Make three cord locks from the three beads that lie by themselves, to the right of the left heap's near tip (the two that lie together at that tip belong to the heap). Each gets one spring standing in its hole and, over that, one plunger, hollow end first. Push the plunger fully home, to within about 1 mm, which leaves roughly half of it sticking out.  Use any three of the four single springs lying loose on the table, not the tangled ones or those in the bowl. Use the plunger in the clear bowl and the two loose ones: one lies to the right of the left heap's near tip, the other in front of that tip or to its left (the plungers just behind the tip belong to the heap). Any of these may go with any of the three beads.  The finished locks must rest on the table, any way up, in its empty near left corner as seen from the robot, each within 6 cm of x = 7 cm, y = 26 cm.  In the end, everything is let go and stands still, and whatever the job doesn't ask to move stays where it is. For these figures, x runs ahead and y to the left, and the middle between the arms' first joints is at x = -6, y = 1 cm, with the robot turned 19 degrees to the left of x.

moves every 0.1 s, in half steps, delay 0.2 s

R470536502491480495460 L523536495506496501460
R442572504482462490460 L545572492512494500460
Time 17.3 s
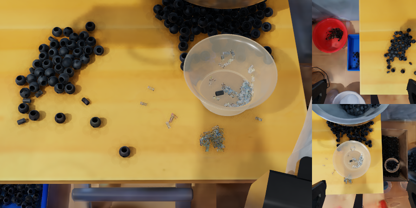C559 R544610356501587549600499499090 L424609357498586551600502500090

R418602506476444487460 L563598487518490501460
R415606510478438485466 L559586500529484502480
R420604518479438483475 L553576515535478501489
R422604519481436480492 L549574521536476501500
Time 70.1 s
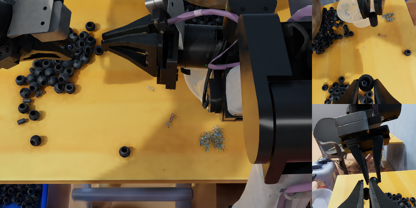C559 R485637355400499507507501600006 L471649359574567509493521403016

L505498481
L505498477
L505496481
L507496481
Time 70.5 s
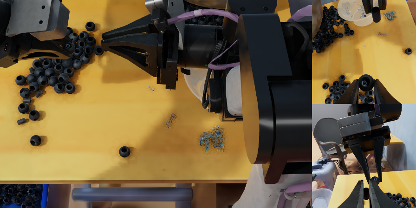C559 R485637355400499507507501600006 L471649358574567509493521402016

L509498480
L508498485
L505498491
L504498497
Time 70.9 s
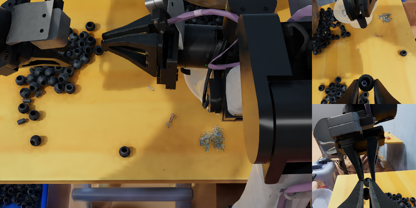C559 R485637355400499507507501600006 L471649355574567508492521403016

L502498500
hold
L502498500502500500490
hold
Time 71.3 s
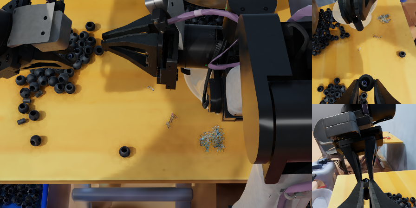C559 R485637355400499507507501600006 L472649355574567509492521403016

L502498500504500499490
L500498502506500501490
hold
hold
hold
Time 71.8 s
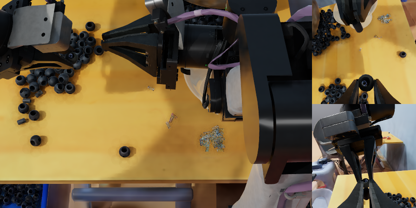C559 R485637355400499507507501600006 L472648354574566510492523403016

hold
hold
hold
hold
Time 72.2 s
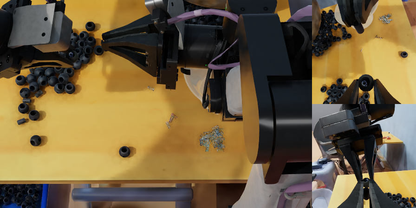C559 R485637355400499507507501600006 L472648355574566511492524403016

L493502519
L487502534
L484502547
L487500538
L492498513
L499498492
L500498486
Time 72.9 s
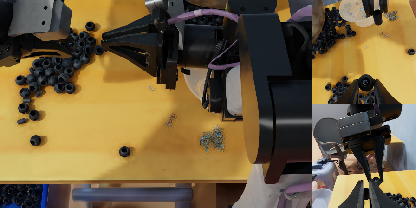C559 R485637355400499507507501600006 L471649360574566511492524403016

L501498480
L501498482
L503498481
L505500481
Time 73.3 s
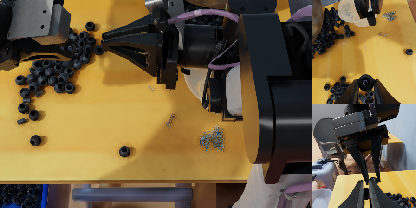C559 R485637355400499507507501600006 L471649358574566511492524403016

L504500485
L503500492
hold
hold
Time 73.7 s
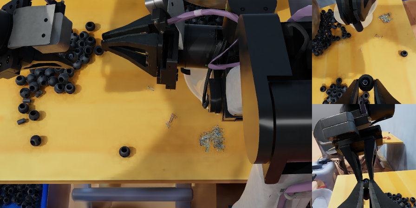C559 R485637355400499507507501600006 L472648355574566510492524403016

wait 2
L498500500500500498490
L498500500499500496490
L500500500501502490490
L500498500502502486490
L502498502501504482490
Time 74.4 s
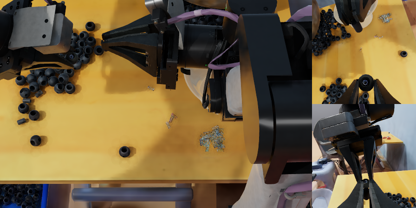C559 R485637355400499507507501600006 L472649354574566510492524403016

L503496504503504477490
L505496503503504479490
L504498501501504482490
L504498501502504486490
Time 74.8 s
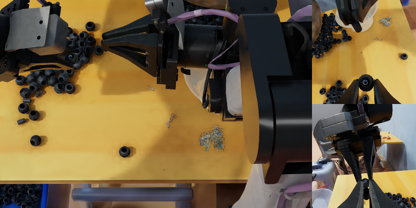C559 R485637355400499507507501600006 L472649354577563511493525403016

L503498504501502490490
L502500502499502492490
L500500502499502492490
L505500521
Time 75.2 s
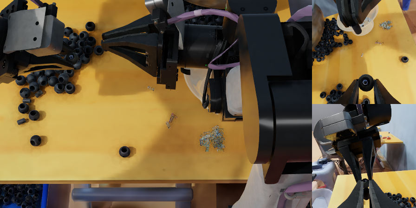C559 R485637355400499507507501600006 L472648354580559511494526404016

L507498535
L509494547
L508488539
L504488514
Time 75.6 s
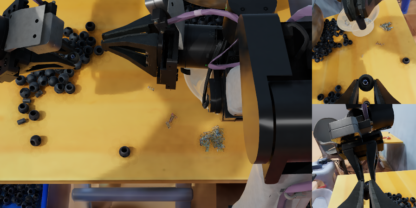C559 R485637355400499507507501600006 L473650357582557509494524403016

L501490494
L500490484
L499490478
L501488478
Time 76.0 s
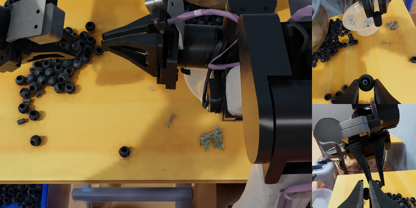C559 R485637355400499507507501600006 L473650359582556510494526404016

L501488476
L499490476
L499492480
L498492486
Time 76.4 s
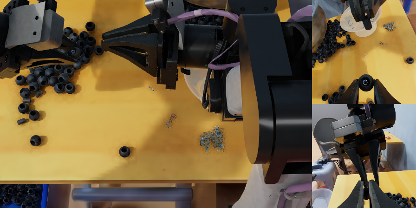C559 R485637355400499507507501600006 L473649357582556510494526404016

L499492492
L499492494
L499492494
L499492494
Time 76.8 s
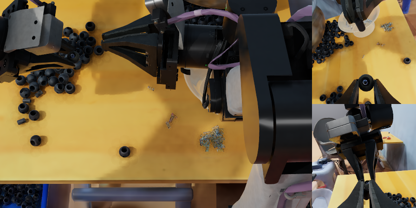C559 R485637355400499507507501600006 L473649355582556510494526404016

L499492494
L499496496
hold
hold
hold
